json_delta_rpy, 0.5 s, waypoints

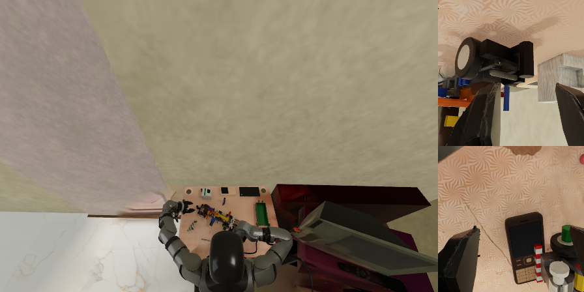R 165 -51 90, -6 18 -98, 46 88 13, 66. L 342 200 64, 27 -66 -70, 92 39 -1, 39. Camera -55 50 1145, 64 0 -77, 2 -100 2

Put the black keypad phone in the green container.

{"right": {"position": {"x": 7.2, "y": 1.6, "z": -23.8}, "rotation": {"roll": -13.9, "pitch": -12.9, "yaw": 7.8}, "grip": 0.84}, "left": {"position": {"x": -0.3, "y": -0.2, "z": 0.9}, "rotation": {"roll": 0.2, "pitch": -0.2, "yaw": 0.2}, "grip": 0.50}}
